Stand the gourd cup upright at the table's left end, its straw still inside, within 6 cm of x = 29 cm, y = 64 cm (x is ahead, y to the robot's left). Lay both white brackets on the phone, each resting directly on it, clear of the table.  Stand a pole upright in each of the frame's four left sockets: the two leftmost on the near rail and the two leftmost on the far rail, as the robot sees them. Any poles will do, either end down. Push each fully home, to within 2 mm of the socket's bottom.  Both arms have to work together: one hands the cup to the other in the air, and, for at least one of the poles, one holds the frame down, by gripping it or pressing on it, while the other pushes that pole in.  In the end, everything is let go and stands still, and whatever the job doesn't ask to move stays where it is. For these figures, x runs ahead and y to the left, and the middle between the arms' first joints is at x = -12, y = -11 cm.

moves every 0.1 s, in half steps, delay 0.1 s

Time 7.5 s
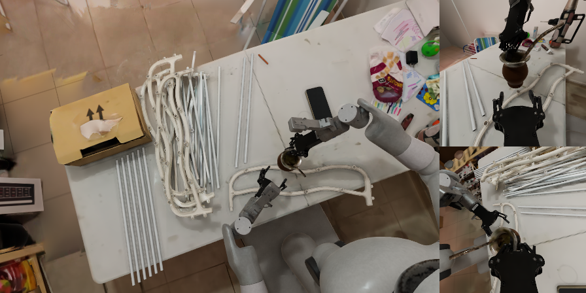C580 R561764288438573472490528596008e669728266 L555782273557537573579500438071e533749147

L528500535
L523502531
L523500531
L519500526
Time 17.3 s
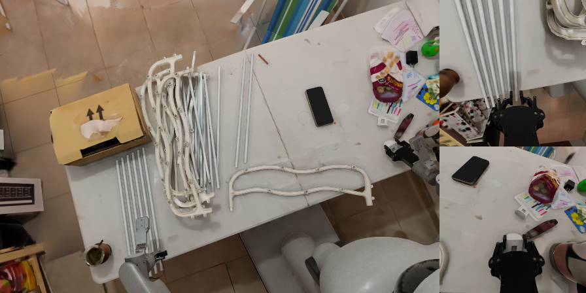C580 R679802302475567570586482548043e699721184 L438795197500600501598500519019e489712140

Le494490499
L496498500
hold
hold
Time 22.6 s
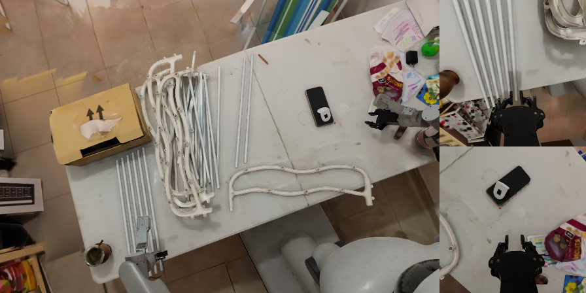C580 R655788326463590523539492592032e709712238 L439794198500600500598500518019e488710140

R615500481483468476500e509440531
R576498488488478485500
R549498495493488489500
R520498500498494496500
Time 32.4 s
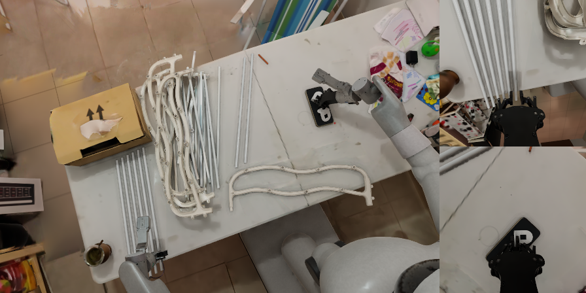C580 R603800350465591521552500585012e665729267 L439794198500600500598500518019e488710140

hold
hold
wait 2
R502486498
R504472498
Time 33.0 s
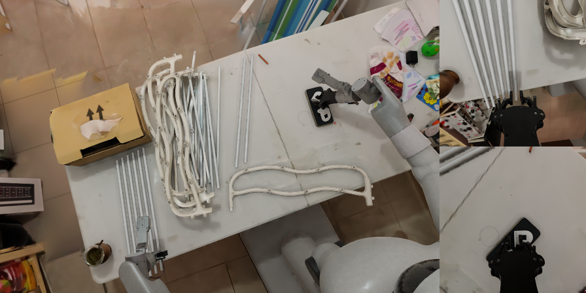C580 R603799350465591521552500585022e665728267 L439794198500600500598500518019e488710140

R510448497
R515430496
R493452455505488513506 Le494484497
R471482416509476525506 Le492482497
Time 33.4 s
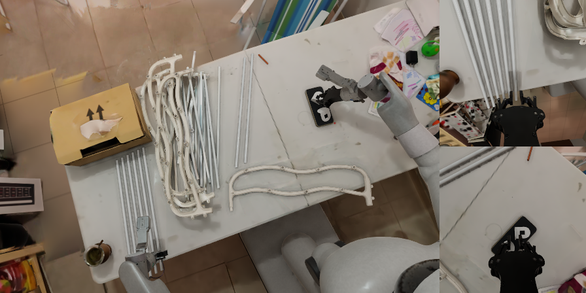C580 R603789348462590521551501586023e670727266 L439795198500600501598500518019e488710140

R466518373505474523508 L496498496
R462524359504476521505
R456524350502478520506 L504502502
R460522351502480518500
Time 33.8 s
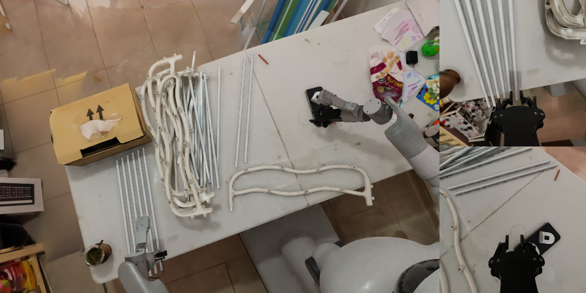C580 R593788325443580519534502594032e681733251 L438794197500600500598500518019e487708140

R458518350502480520505
R457516348502480522500e527522402
R459514348502480520500e523516402 L497512506e495496508
R459512346502482520500 L499526510500498500500e496508516
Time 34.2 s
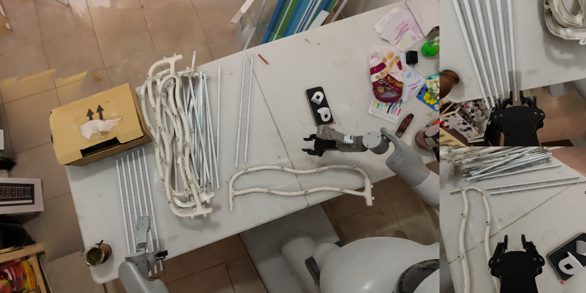C580 R584790296430570512519502598037e688738233 L439795198500600500598500518019e487709140

R463510349502482520500 L496544516
R463510345500482520500 L499560524500496500500
R467508363500486516500 L504548519
R471508380500488514500 L503530508
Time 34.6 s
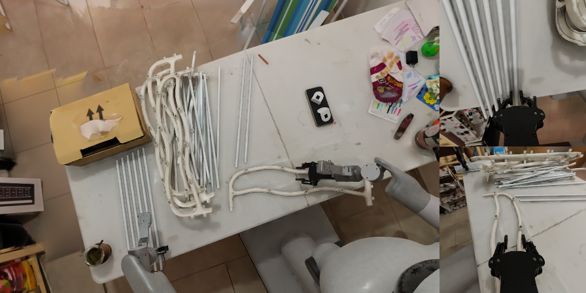C580 R575790268419558506507500600037e692737218 L438804201499600500598501520019e488713145

R481504417499492510500 L500522500
R490504445497494506500 L502522500
R495500475 L502512500500500500482
R497502488 L500504500500500500482
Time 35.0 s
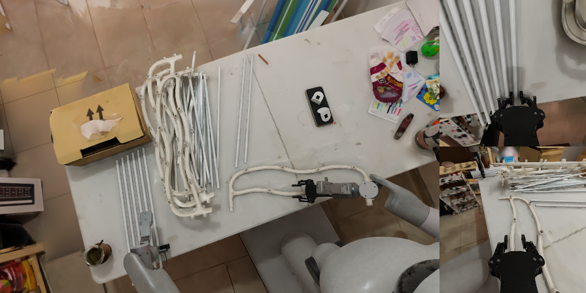C580 R572791254415553501502500600037e694736211 L438808201499600500598501520014e489716147

R498500496 L502504500500500500491
L502504500500500500492
L502502500500500500492
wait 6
R496512500 L502488496502500500492
R492524499 L503474494506500501492
R484544502 L507438493514504498492
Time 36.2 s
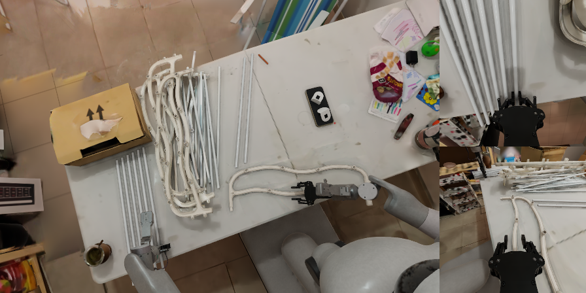C580 R571793252415553501501501600037e693737211 L439807202499600502598500520010e489715145

R478558502 L513410493523506495492
R484546502 L534398504527512491492
R493530505 L555400514532516485492
R499522506 L575406529532518483492
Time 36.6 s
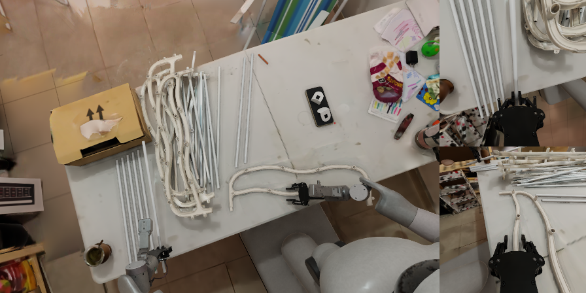C580 R568802252415553500501501600037e689740211 L445789204507598521599490513010e490706132

R500520504 L585414536532518485492
R500510504500500500463 L599426551536518486492
R500504504500500500463 L606432560536516486492
R500500504502500500476 L613442567538516486492e537526474
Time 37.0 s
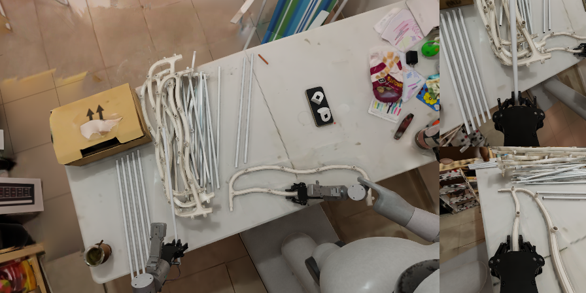C580 R568805252415553501501501600019e688741211 L464772213521588543597478497010e497705123

R500500504500500498485 L615450573538516488492e536530480
R500500502500500498485 L615466569535514490492
R500500502500500500485 L618468576539514490492
L622476578539514492492
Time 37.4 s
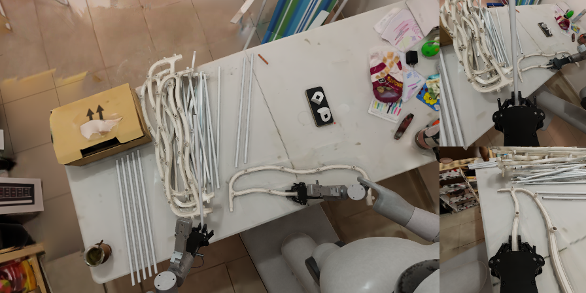C580 R568805252415553501501501600015e687741212 L488764228534571562594473480010e505714119

L622482578539512492492
L624490578541512493492
L624496578541512493492
L624504578539512494492
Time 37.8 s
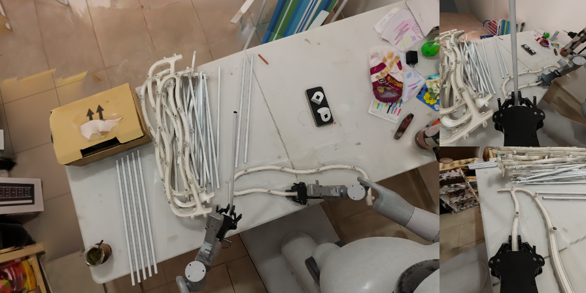C580 R568805252415553501501500600015e687741212 L513761244542549576591477465010e516726121

L622508580539512494492
L620512580539512494492
L618516580539512496492
L616518581539510496492
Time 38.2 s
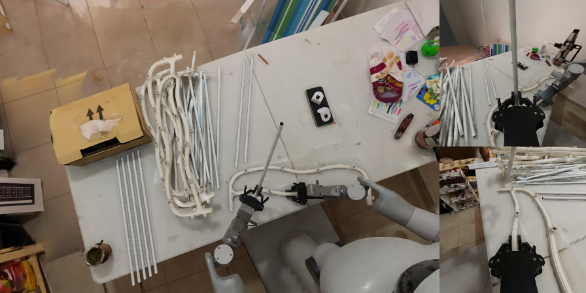C580 R568805252415553501501500600015e687741212 L537764260550524583587487452010e526738130

L613520585537510496492
L598526577529508495492
L583532572525506497492e549538586
L549532548512504499492
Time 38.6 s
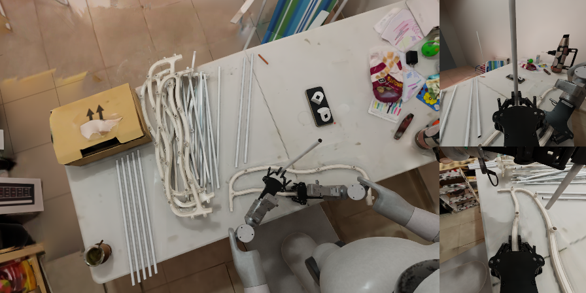C580 R568805252415553501501500600015e687741212 L559769276555503584584498445010e535748145

L523526529
L505514511
L502502504
hold
